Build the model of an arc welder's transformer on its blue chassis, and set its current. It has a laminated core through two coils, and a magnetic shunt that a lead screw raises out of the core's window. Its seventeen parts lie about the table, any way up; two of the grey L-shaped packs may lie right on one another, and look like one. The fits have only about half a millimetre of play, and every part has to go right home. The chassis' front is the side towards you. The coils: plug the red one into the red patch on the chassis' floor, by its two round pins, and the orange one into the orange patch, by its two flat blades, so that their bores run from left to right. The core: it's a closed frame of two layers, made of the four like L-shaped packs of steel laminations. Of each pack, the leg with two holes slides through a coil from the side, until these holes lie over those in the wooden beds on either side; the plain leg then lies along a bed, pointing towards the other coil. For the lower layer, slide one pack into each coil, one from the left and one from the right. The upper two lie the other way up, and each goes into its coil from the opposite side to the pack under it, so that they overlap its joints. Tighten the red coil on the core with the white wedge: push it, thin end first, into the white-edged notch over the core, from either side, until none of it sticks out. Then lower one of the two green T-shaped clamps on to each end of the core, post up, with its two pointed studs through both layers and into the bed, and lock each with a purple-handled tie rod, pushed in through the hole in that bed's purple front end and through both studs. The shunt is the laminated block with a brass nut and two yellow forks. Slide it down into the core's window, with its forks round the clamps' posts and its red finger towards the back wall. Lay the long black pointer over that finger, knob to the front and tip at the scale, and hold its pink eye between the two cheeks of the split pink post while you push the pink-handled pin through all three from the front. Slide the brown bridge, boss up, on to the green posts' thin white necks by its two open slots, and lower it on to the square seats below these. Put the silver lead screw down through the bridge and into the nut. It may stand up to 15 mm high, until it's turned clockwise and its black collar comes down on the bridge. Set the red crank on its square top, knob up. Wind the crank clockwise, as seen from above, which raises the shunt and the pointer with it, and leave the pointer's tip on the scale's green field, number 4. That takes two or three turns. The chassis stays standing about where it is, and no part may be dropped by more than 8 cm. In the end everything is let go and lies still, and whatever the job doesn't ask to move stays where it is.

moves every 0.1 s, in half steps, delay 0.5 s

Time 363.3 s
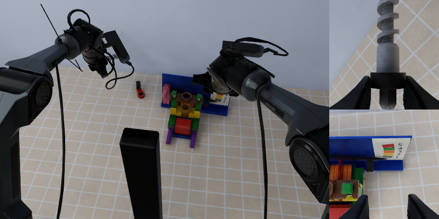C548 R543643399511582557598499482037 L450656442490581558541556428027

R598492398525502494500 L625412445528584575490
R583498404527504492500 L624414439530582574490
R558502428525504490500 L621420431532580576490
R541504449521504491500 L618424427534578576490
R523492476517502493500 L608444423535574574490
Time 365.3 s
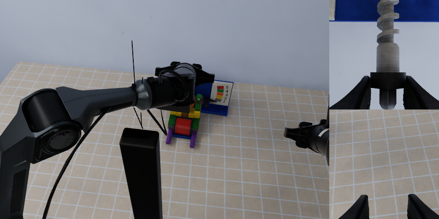C548 R587642361516570569597500478037 L517638412514552584401499517028

L500496500
hold
hold
hold
hold
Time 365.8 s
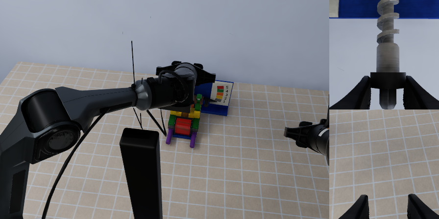C548 R587642361516570569597500478037 L518637412515551585402499518028

hold
L500506498
L501512496
L501516494
L501514496
L500516498
L500518500
L500520500
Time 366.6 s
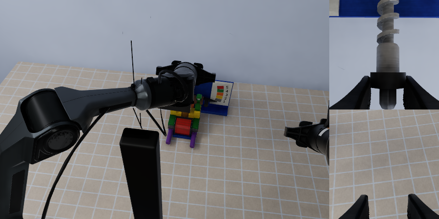C548 R587642361516570570597500478037 L518637412515550585402499518028

L500522500
L500526500
L500528500
L502530502
L502532502
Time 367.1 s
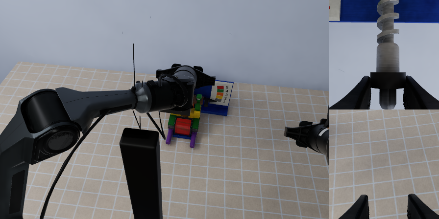C548 R587642361516570570597500478037 L518639412516550585402500518028

L502534502
L500532502
L500530500
L502530500
L500530500
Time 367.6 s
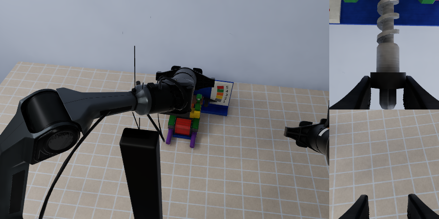C548 R587642361516570570597500478037 L518640412516549586402501518028

L502528500
L502530500
L500524500
L500510498
L500506498
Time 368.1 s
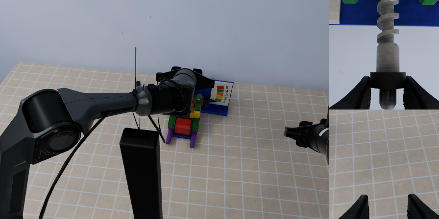C548 R587642361516570570597500478037 L518641412516548586402501518028

hold
hold
hold
hold
L500508498
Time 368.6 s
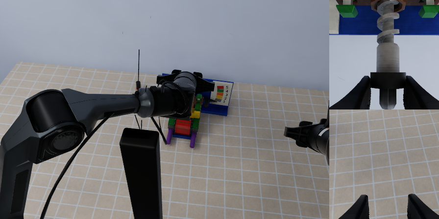C548 R587642361516570570597500478037 L518644412516550585402499518028

L500514500
L500518500
L500520500
L500520498
L500520498
L500516498
L500518498
L500518500
L500520500
L500518498
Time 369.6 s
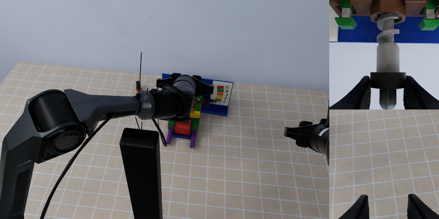C548 R587642361516570570597500478037 L518647412516550585402500518028

L500518498
L502518500
L502522500
L502518498
L500514498
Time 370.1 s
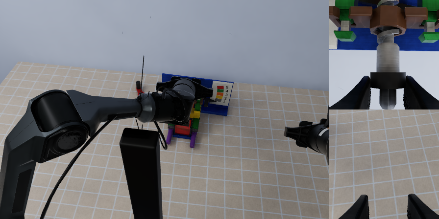C548 R587642361516570570597500478037 L518650412516550585402501518028

L502514498
L502518498
L502516498
L504516497
L504518499
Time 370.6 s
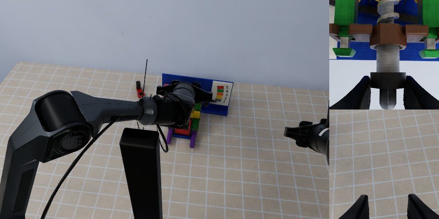C548 R587642361516570570597500478037 L518653412516550585402501518028

L504520499
L504516497
L502516498
L500500500500500500490
hold
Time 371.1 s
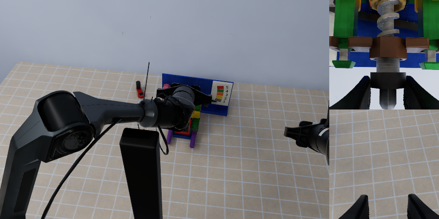C548 R587642361516570570597500478037 L518656412516550585402501518028

hold
hold
L502502500500500500514
L502502500500500500514
L500502500500500500510
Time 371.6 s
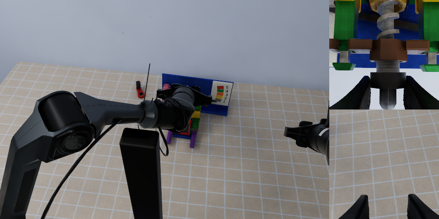C548 R587642361516570570597500478037 L518656412516549585402501518028

L498496502
L494474487
L492456471
L474432474497488494500
L457414486494476489500
L414444517476452477500
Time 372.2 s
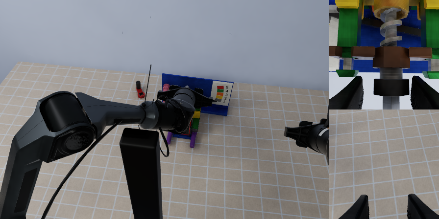C548 R587642361516570570597500478037 L519657412517550585402501519041

L383478540459432468500
L368518550447420459500
L367544544440416454500
L388558533438420451500
L403570525437424447500
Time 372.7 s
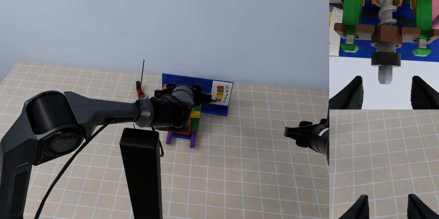C548 R587642361516570570597500478037 L515650407513553583401506512041

L422566522439426443500
L435560522442428438500
L449546526445430433500
L458536531449430429500
L466520544454432424500
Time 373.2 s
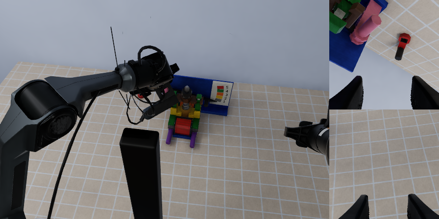C548 R587642361516570570597500478037 L491657416494581559417529452041

L468510553457434419500
L466500570465434416500
L462492581469436416500
L473506577479446428500
L486522569485458442500
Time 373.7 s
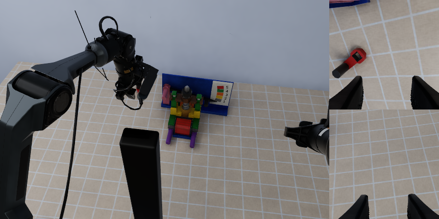C548 R587642361516570570597500478037 L478669422513596524470527409041

L509534549493476465500
L529536534500490484500
L523516521505498493500
L514500514506500497500
L508488511506500497500
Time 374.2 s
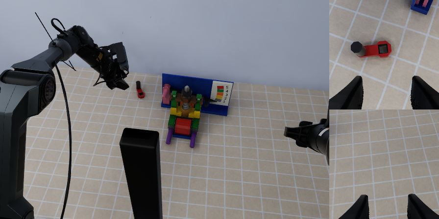C548 R587642361516570570597500478037 L470673436554582518526505403041

L503488510
L503488508
L503488508
L501490506
L501492504
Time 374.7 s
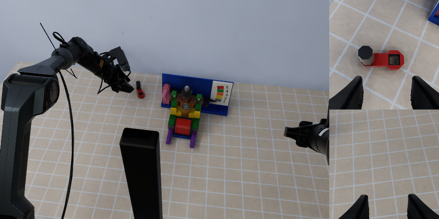C548 R587642361516570570597500478037 L473680440561577520533498406041

L500496502
L500496502
hold
hold
hold
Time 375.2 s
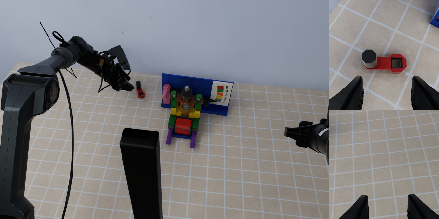C548 R587642361516570570597500478037 L473679441561576521533499406041

hold
L500500500500500500531
L500500500500500500531
L511516504500500500517
L522532509
L528546510
L532554509
L529548508
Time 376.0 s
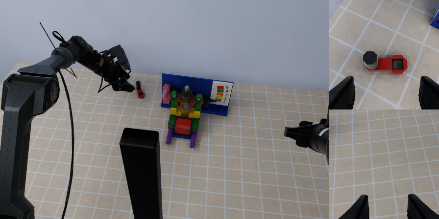C548 R587642361516570570597500478037 L473679441561576521533499406062

L526538508
L521532507
L519528507
L513522504
L508514501
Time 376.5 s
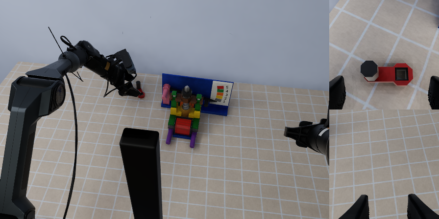C548 R587642361516570570597500478037 L478685443561576522533500406071

L504510497
L502508498
L502508498
L502508498
L502508498
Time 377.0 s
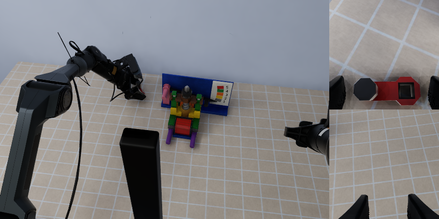C548 R587642361516570570597500478037 L481690444561576522532501405071

L500506498
hold
hold
hold
L500500500500500500467
L500500500500500500467
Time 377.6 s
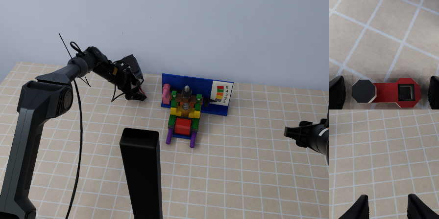C548 R587642361516570570597500478037 L482691444561576521533500406071

L500500500500500500481
L500500500500500500488
L500500500500500500488
L500500500500500500488
hold
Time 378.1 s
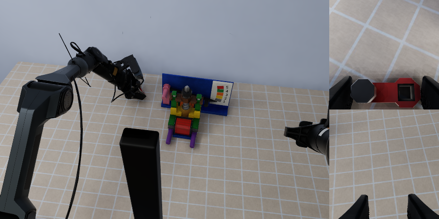C548 R587642361516570570597500478037 L482691444561576521533500406054

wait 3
L500472500
L500446500
L510406511504498499490
L521370517510498500490
L542344512514496500490
L559332501514492500490
L574334483512488500490
L583340471510486498490
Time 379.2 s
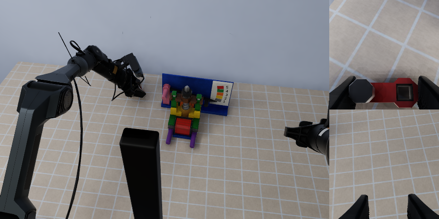C548 R587642361516570570597500478036 L482688445561576522535499406051

L587348458510484497490
L589354450509482495490
L589364434507480491490
L589372422506478489490
L580420401499480492490
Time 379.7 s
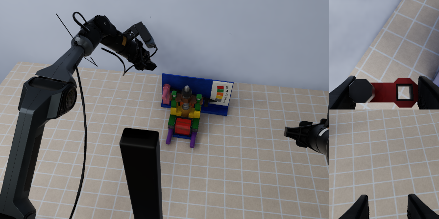C548 R587642361516570570597500478036 L493658448560573532540507409051

L570466386491482495490
L533528398486488504490
L502566419485494510490
L480572448490498512490
L473564472495498509490
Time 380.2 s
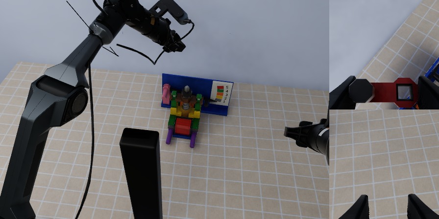C548 R587642361516570570597500478036 L514632435559569541551507414051

L482546489
L492534499506500501490
L497512505508500499490
L499496504508500499490
L499486504506502499490
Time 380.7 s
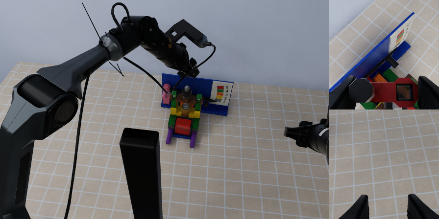C548 R587642361516570570597500478036 L519642415554577535556499417051

L500484502506502499490
L500484502506502499490
L498484502
L500486502
L500490502
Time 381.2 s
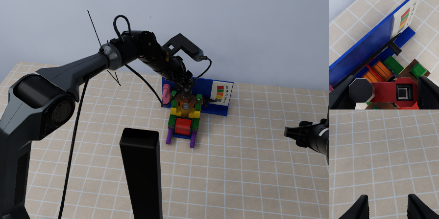C548 R587642361516570570597500478036 L517650414552578535557500418051

L498494502
hold
hold
hold
hold
hold
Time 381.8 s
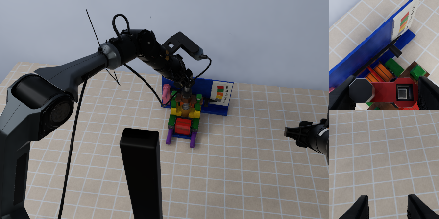C548 R587642361516570570597500478036 L517648414552577536556501417051

L498508498
L497512494
L497516494
L499518496
L502512498
L502510498
L504514497
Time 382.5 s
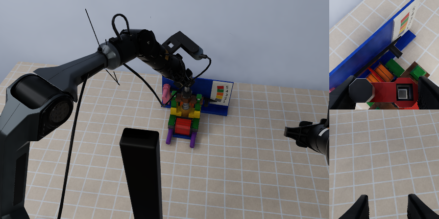C548 R587642361516570570597500478036 L517648414552577537556502417051

L504512497
L504514497
L504520497
L502518498
L502522498
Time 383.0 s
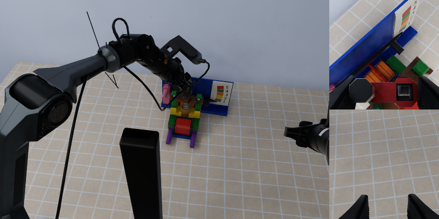C548 R587642361516570570597500478036 L517650414552577537556502417051

L502526498
L502524498
L502520498
L502518498
L502518498
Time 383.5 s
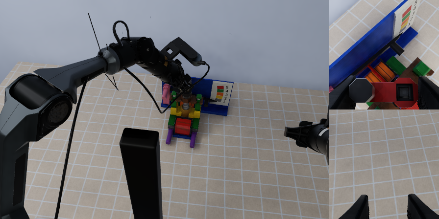C548 R587642361516570570597500478036 L517652414553576538556502417051

L502518498
L502518498
L502516498
L502512498
L500506498
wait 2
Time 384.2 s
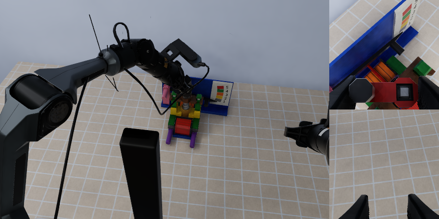C548 R587642361516570570597500478036 L517653414553576538556502417051

hold
R478494499506500511464 L500502500500500500515
R453486497513500520464 L500502500500500500515
R418490535520500537480 L500500502500500500510
R396502573524500551500
R384514599525502557500 L491472493
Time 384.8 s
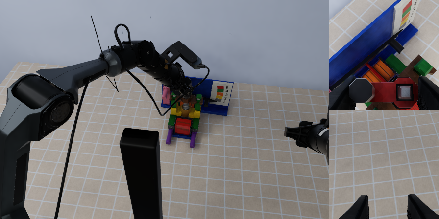C548 R587642361516570570597500478036 L517654414553576537556502417051

R379526607523502559500 L480446487
R376534602519502558500 L466418491500504500500
R373538598518502554500 L453396499500506498500
R372546588514500552500 L462424514502506498500
R371554580514498551500 L475458520502506498500
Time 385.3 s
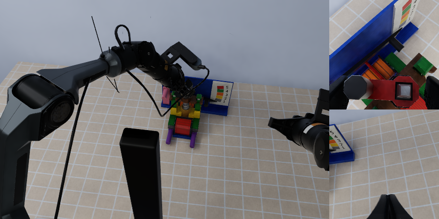C548 R573640368502564577595522480000 L517655413552577537556502417064

R375568572511496549500 L490484512
R379578567509494545500 L495494505
R409586564506492538500 L496498501
R437590562505492530500 L498496500
R466576540505494517500 L498496500
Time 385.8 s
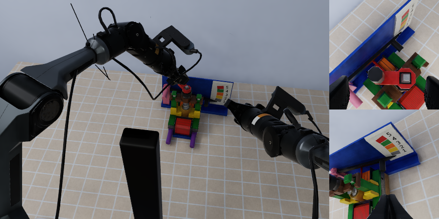C548 R547651387480554582579558481000 L512642414554576535554501416064

R485564521505496509500 L496496501
R497536509 L496498503
R499514506
hold
hold
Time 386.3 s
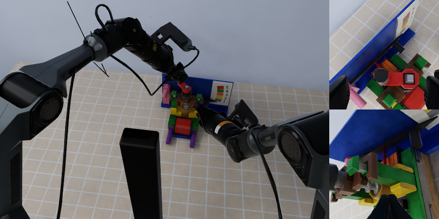C548 R527670400465545582562577484000 L512641414555576534552501415064

hold
hold
hold
hold
hold
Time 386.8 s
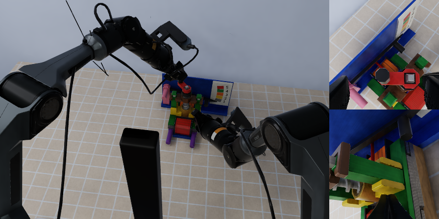C548 R526676402463543582560579485000 L511641414555576534552501415064

hold
hold
R500510498500500498500 L505512503500500500475
R500520498497500496500 L511524508500500500475
R500518500 L516532512502500500487
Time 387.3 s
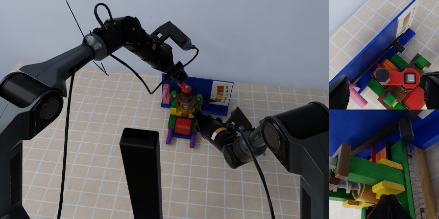C548 R526676402463542583559579487000 L511641414555576534552500415064

R500510500 L519534515
R501516494495502497500 L519530517
R504526487491502495500 L518532513
R509544478485502492500 L515522508
R512562470478502491500 L513510504
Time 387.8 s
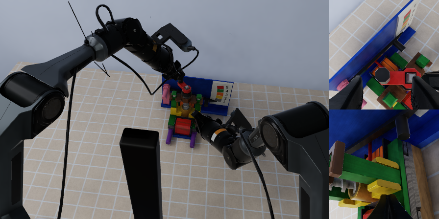C548 R526678402463543582560579486000 L511644415555577533552500415040

R514580461472500488500 L508502501
R519596453465500485500 L508498499
R520606448461502484500 L508498499
R524614444459502482500 L508498499
R524612444459502484500 L506500499
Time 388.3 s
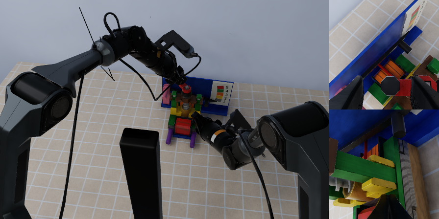C548 R526679402463543582561578486000 L513650418555577534552500415040

R522612444459502484500
R522610446461502484500
R522608446461502484500
R522608446461502484500
R522610446461500484500
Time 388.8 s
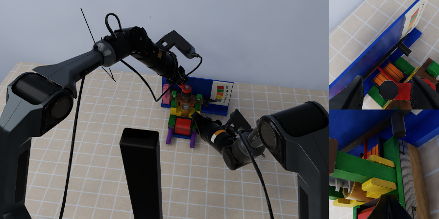C548 R526679402463543582561578486000 L514650418555576534552501415040

R522608446461500484500
R522608446459502484500
R522610446459502484500 L498498500500500500466
R522610446459502484500 L500498500500500500466
R522610446459502484500 L500498500500500500482
R522610444459502484500 L500498500500498500492
R522610444459502484500 L500498500500500500492
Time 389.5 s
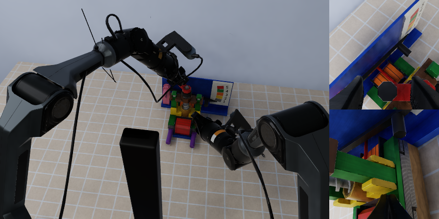C548 R526679402463543582561578486000 L514650418555576535552501415040

R522610446459502484500 L500498500500500500492
R522610446459502484500
R522610446459502484500
R522610444459502484500
R522610444459502484500
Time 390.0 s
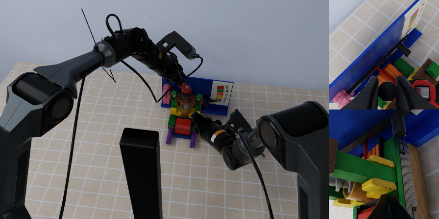C548 R526679402463543582561578486000 L515650418555576535552501415015

R522610446459502484500
R522610446459502484500
R522608446459502484500
R522610444459502484500
R522610446459502484500 L502498502
R522610446459502484500 L504498501
R522610446459502484500 L524498500500502500490
R522610444459502484500 L540504500
R522610444459502484500 L550510494498504500490
R522610446459502484500 L551512490
R522610446459502484500 L548514483
R522610446459502484500 L543514479
R522610444459502484500 L532514473496502503490
R522610444459502484500 L528514469
R522610446459502484500 L523514466
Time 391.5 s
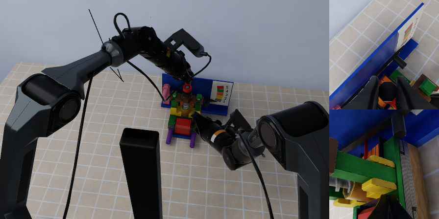C548 R526679402463543582561578486000 L521649418556575535551501414014

R522610446459502484500 L520514460498500500490
R522610446459502484500 L514512459
R522610444459502484500 L508512458
R522608444459502484500 L498512460498498498490
R522610446459502484500 L488514461
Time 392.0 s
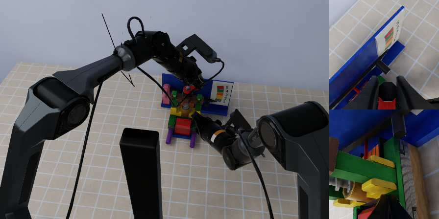C548 R526679402463543582561578486000 L527650414555577533550501414014

R522610446459502484500 L473514472498496498490
R522608444459502484500 L461514482498494500490
R522610444459502484500 L454512491
R522610444459502484500 L451512497500496500490
R522610444459502484500 L446510504
